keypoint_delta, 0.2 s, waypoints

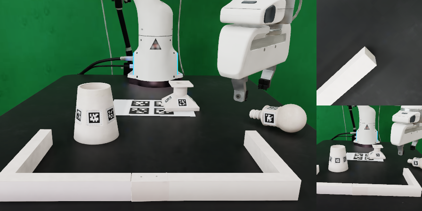R 169 122 504, 0 100 5, 66 -4 75, 80. Camera 231, 1 30 95, 100 -2 0

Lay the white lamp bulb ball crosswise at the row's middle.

R526503520499499496502502494
